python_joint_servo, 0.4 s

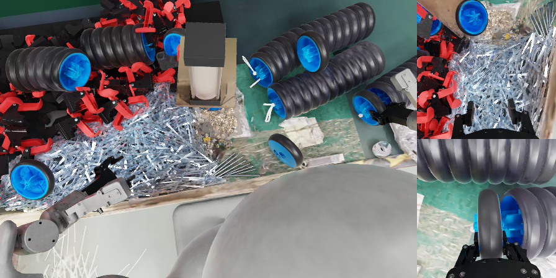R joints -26 38 30 -96 -3 36 52, 347 -506 109, 54 8 -84, 36 -92 15, 31. L joints 62 46 -36 -128 -4 -2 -44, 270 273 207, 54 -52 -66, -84 -34 -42, 53. Camera 115 74 944, 26 -4 -96, -17 -99 0
right.servo_j([-0.451, 0.671, 0.526, -1.678, -0.058, 0.621, 0.901])
right.gripper.move(0.031)
left.servo_j([1.077, 0.810, -0.627, -2.240, -0.061, -0.032, -0.770])
left.gripper.move(0.053)

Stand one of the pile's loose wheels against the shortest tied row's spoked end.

right.servo_j([-0.447, 0.667, 0.523, -1.668, -0.057, 0.607, 0.893])
right.gripper.move(0.046)
